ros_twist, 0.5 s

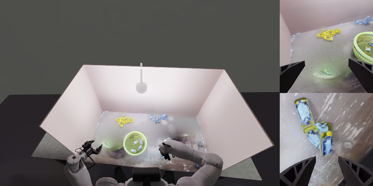R 314 -165 71, 0 -1 -100, -86 -51 0, 40. L 366 411 229, 76 -31 -56, -39 -92 -3, 90. Camera -52 13 1322, 68 2 -73, 1 -100 -2

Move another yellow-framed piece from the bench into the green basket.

right_twist: {linear: {x: -0.010, y: -0.006, z: -0.017}, angular: {x: 0.05, y: -0.39, z: 0.02}}
right_gripper: {position: 0.041}
left_twist: {linear: {x: 0.000, y: 0.000, z: 0.000}, angular: {x: 0.00, y: 0.00, z: 0.00}}
left_gripper: {position: 0.090}
